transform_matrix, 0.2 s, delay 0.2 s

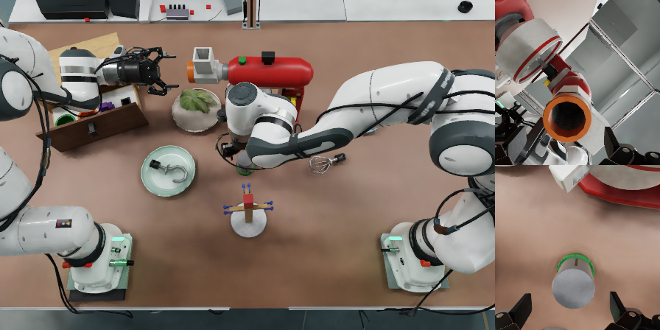R 290 38 123, -1 0 -100, 31 -95 0, 89. L 527 256 261, -3 -100 3, 69 0 72, 89. Camera -106 22 1058, 36 1 -93, 0 -100 -1
right matrix: 0.952 0.305 -0.007 0.290 0.305 -0.952 -0.002 0.038 -0.007 0.000 -1.000 0.123; gripper: 0.089
left matrix: 0.719 0.695 -0.028 0.527 -0.039 0.000 -0.999 0.256 -0.694 0.719 0.027 0.261; gripper: 0.089

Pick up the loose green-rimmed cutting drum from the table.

right matrix: 0.952 0.305 -0.005 0.290 0.305 -0.952 -0.003 0.037 -0.006 0.001 -1.000 0.125
left matrix: 0.708 0.704 -0.042 0.527 -0.049 -0.010 -0.999 0.254 -0.704 0.710 0.027 0.258; gripper: 0.088
